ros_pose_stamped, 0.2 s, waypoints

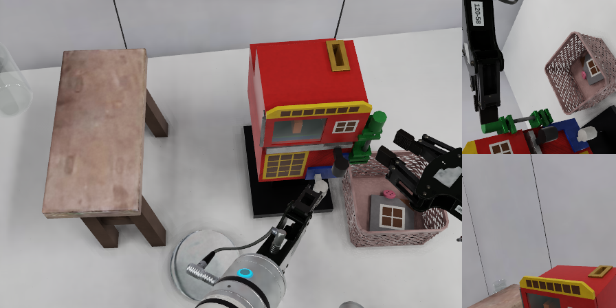R 372 -139 297, 78 61 -13, 59 -79 -16, 30. L 326 -28 242, 63 -51 -59, -46 36 -81, 47. Camera 109 81 834, 46 -6 -88, -12 -99 0
right_pose: {position: {x: 0.3720, y: -0.1392, z: 0.2971}, orientation: {x: -0.729, y: -0.186, z: -0.603, w: 0.263}}
right_gripper: {position: 0.0303}
left_pose: {position: {x: 0.3263, y: -0.0280, z: 0.2424}, orientation: {x: -0.388, y: 0.802, z: -0.410, w: 0.196}}
left_gripper: {position: 0.0472}

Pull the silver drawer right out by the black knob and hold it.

right_pose: {position: {x: 0.3571, y: -0.1374, z: 0.2371}, orientation: {x: -0.679, y: -0.251, z: -0.640, w: 0.257}}
right_gripper: {position: 0.0318}
left_pose: {position: {x: 0.3264, y: -0.0283, z: 0.2427}, orientation: {x: -0.386, y: 0.803, z: -0.412, w: 0.193}}
left_gripper: {position: 0.0481}
